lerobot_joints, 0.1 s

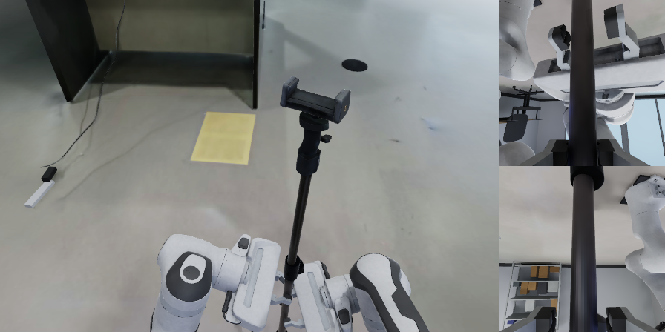R joints 0 -31 -3 -150 71 89 105, 333 -70 443, -13 96 -26, -99 -13 0, 39. L joints -7 -28 -9 -135 -80 94 -29, 331 -67 544, -25 -93 -26, 97 -25 0, 20. Camera -39 24 1276, 73 -2 -69, -3 -100 0
{"right_j1.pos": 0.2, "right_j2.pos": -31.2, "right_j3.pos": -3.0, "right_j4.pos": -150.0, "right_j5.pos": 70.7, "right_j6.pos": 89.2, "right_j7.pos": 105.0, "right_grip.pos": 50, "left_j1.pos": -7.5, "left_j2.pos": -28.1, "left_j3.pos": -9.3, "left_j4.pos": -134.9, "left_j5.pos": -80.0, "left_j6.pos": 94.2, "left_j7.pos": -28.5, "left_grip.pos": 26}

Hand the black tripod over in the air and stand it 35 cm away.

{"right_j1.pos": 0.2, "right_j2.pos": -31.3, "right_j3.pos": -3.1, "right_j4.pos": -150.1, "right_j5.pos": 70.8, "right_j6.pos": 89.3, "right_j7.pos": 105.0, "right_grip.pos": 37, "left_j1.pos": -7.6, "left_j2.pos": -28.0, "left_j3.pos": -9.2, "left_j4.pos": -134.8, "left_j5.pos": -80.0, "left_j6.pos": 94.1, "left_j7.pos": -28.5, "left_grip.pos": 16}
